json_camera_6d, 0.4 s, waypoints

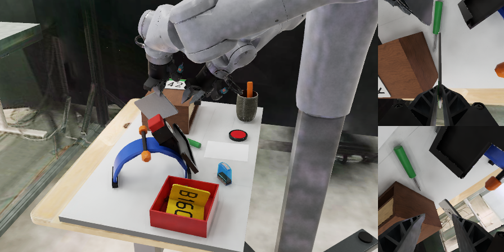R -4 -80 1136, -57 57 59, -70 3 -72, 34. L -100 -106 1132, -7 61 79, -46 68 -56, 4. Camera 680, 0 -87 -49
{"right": {"position": [-0.004, -0.080, 1.136], "rotation": [0.429, 0.819, -0.380, -0.697, 0.033, -0.716], "gripper": 0.034}, "left": {"position": [-0.100, -0.106, 1.132], "rotation": [0.884, 0.406, -0.232, -0.462, 0.684, -0.564], "gripper": 0.004}}

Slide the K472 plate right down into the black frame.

{"right": {"position": [0.025, -0.102, 1.157], "rotation": [0.093, 0.553, -0.828, -0.845, -0.396, -0.360], "gripper": 0.034}, "left": {"position": [-0.079, -0.088, 1.058], "rotation": [0.739, 0.647, -0.187, -0.674, 0.711, -0.200], "gripper": 0.000}}
